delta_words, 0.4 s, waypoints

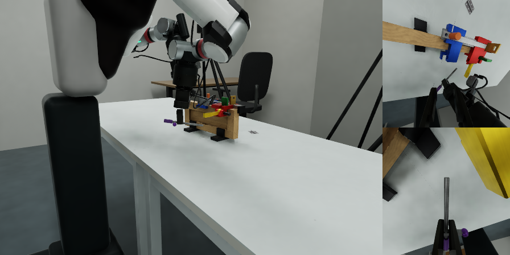R -43 239 1049, 6 100 1, -2 2 -100, 7. L -16 118 1163, 39 90 -16, 74 -42 -53, 27. Camera 328, 0 25 97, 100 0 0

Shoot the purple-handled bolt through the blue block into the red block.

R right 28 up 29 near 29 tipaway 1 cw 24 tipleft 6 close 7 L right 31 down 15 near 54 cw 1 close 1
